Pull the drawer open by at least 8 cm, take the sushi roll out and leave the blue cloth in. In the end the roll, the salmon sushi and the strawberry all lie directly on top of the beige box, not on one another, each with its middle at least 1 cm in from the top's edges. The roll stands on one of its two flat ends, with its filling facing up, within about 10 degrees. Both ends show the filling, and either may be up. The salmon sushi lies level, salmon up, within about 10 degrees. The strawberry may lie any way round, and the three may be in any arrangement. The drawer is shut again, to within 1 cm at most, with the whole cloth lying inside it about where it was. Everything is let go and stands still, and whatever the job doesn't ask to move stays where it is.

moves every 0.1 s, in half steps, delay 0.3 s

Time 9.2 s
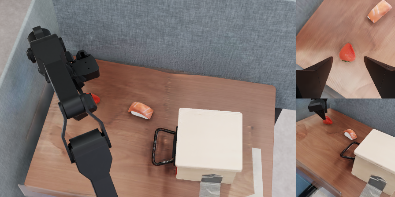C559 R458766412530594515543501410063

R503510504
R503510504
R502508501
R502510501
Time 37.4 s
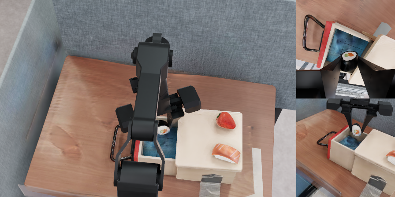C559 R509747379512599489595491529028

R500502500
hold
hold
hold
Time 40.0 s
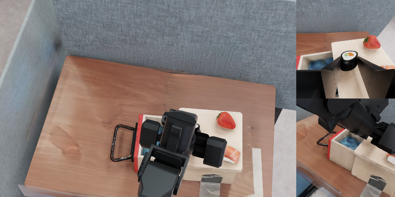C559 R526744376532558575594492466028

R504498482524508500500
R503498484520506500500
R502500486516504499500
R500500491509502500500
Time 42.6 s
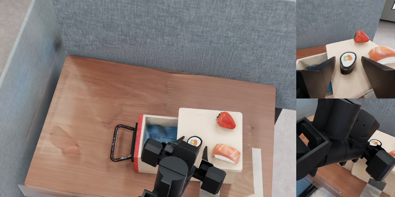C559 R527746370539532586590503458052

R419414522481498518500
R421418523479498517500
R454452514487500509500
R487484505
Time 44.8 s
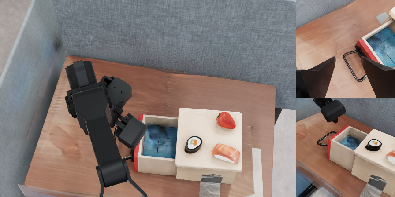C559 R480752387525589538579504439052

R460554490482512492500
R471540491487510494500
R485524495493506497500
R494510499
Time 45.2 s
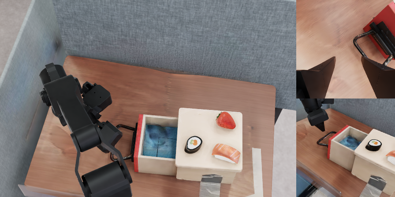C559 R469766386532593518571489431052

hold
hold
hold
hold
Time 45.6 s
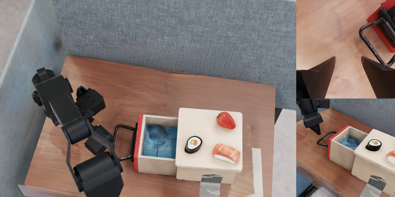C559 R466770386535593512568484429052

hold
R512502497
R524502496
R530504496
R529504498
R529504498
R528504497
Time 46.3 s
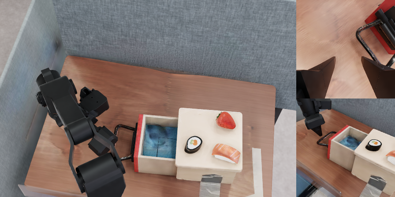C559 R469771385535593512568484429052

R529502498
R519502498
R519500498
R523500498
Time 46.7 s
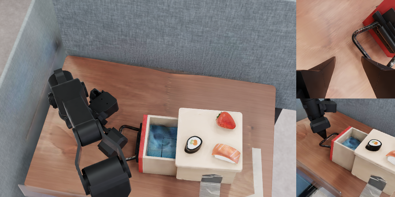C559 R475771385534593512569484429052

R532500497
R532500497
R530500496
R530500496
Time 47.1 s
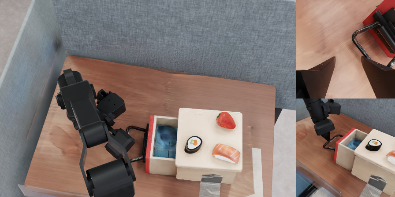C559 R479772384534593512569484429052

R529498498
R520498500
R519500498
R526500497501500498500
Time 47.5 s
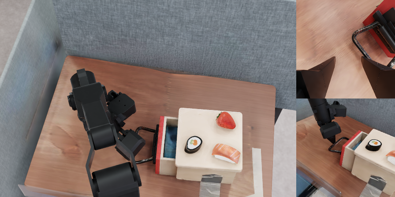C559 R485772383534593512569484429052

R532500497
R530500496
R530500496
R532500497
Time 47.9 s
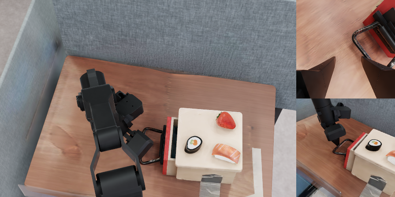C559 R490772383534593512569484429052

R530500496
R519498498
R490480502
R468462503
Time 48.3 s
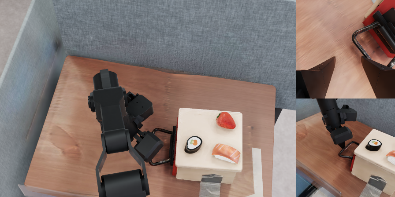C559 R496772382534593512569484429052

R459436503
R460418501
R461408504
R462410502
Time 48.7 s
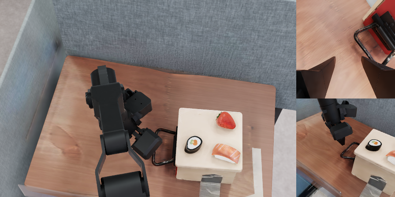C559 R493767383534593512569484429052

R477446502
R493484501
hold
hold
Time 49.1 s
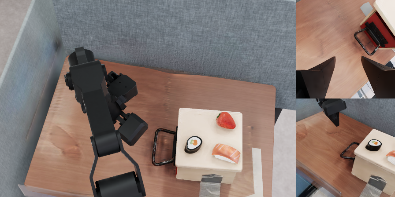C559 R485750383535593513569484429052

hold
hold
hold
hold
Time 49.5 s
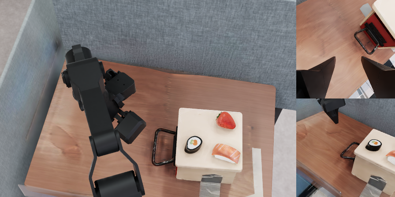C559 R485749384535593512568484429052

hold
hold
hold
hold
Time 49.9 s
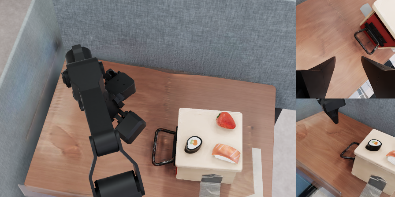C559 R485749384535593512569484429052

hold
hold
hold
hold
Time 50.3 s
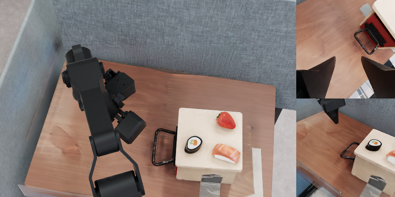C559 R485749384535593512569484429052

done
